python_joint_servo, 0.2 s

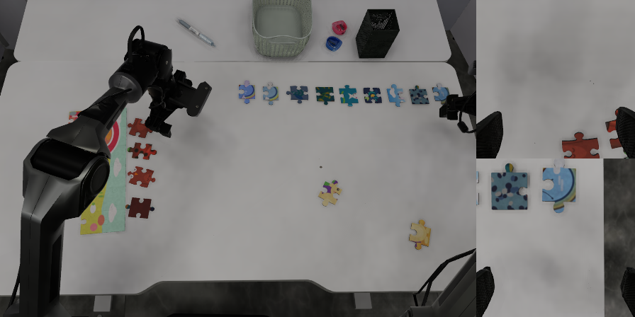R joints -28 136 -115 12 55 -35, 503 -528 81, 37 1 -93, 3 -100 0, 99. L joints -20 133 -115 -2 70 92, 464 145 79, 6 -7 -100, -94 34 -8, 85. Camera -5 0 863, 42 0 -91, 3 -100 2
right.servo_j([-0.497, 2.368, -2.005, 0.207, 0.961, -0.616])
right.gripper.move(0.099)
left.servo_j([-0.357, 2.315, -1.999, -0.027, 1.219, 1.606])
left.gripper.move(0.085)

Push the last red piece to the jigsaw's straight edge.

left.servo_j([-0.360, 2.306, -2.012, -0.034, 1.230, 1.604])
left.gripper.move(0.100)
